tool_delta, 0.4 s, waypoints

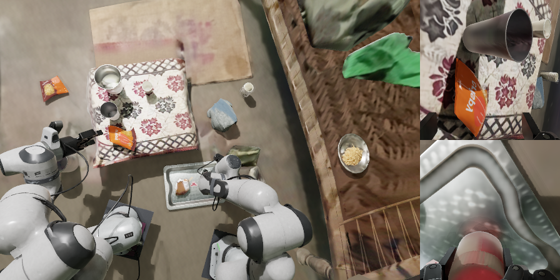R 201 1349 -45, -15 95 -27, 87 0 -49, 54. L -331 1115 158, 64 66 39, 56 -75 35, 88. Camera 1386, 15 98 14, 99 -15 0

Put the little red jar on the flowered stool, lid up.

R481504452500500500460 L500501499500500500500
